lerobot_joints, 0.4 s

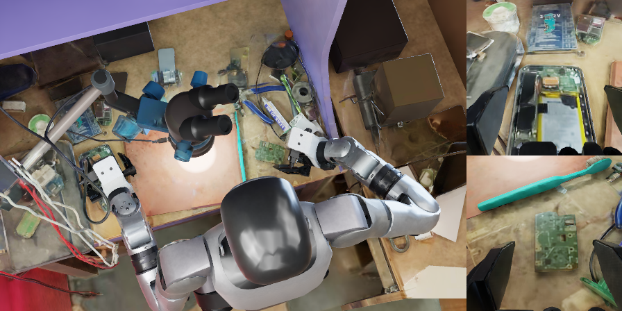R joints 2 -58 19 -23 30 23 30, 207 -116 41, 38 66 -65, 86 -50 -1, 65. L joints 4 17 14 -23 -15 42 7, 285 274 44, 84 24 -48, 21 -97 -12, 80. Camera -104 81 1288, 26 -7 -96, -27 -96 0
{"right_j1.pos": 2.0, "right_j2.pos": -57.6, "right_j3.pos": 19.3, "right_j4.pos": -23.2, "right_j5.pos": 30.0, "right_j6.pos": 23.2, "right_j7.pos": 30.1, "right_grip.pos": 80, "left_j1.pos": 4.1, "left_j2.pos": 17.4, "left_j3.pos": 13.8, "left_j4.pos": -23.2, "left_j5.pos": -15.4, "left_j6.pos": 41.6, "left_j7.pos": 6.8, "left_grip.pos": 99}

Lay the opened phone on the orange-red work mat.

{"right_j1.pos": 2.0, "right_j2.pos": -57.6, "right_j3.pos": 19.3, "right_j4.pos": -23.2, "right_j5.pos": 30.0, "right_j6.pos": 23.2, "right_j7.pos": 30.1, "right_grip.pos": 80, "left_j1.pos": 8.1, "left_j2.pos": 17.0, "left_j3.pos": 14.7, "left_j4.pos": -26.2, "left_j5.pos": -16.3, "left_j6.pos": 42.3, "left_j7.pos": 6.5, "left_grip.pos": 100}
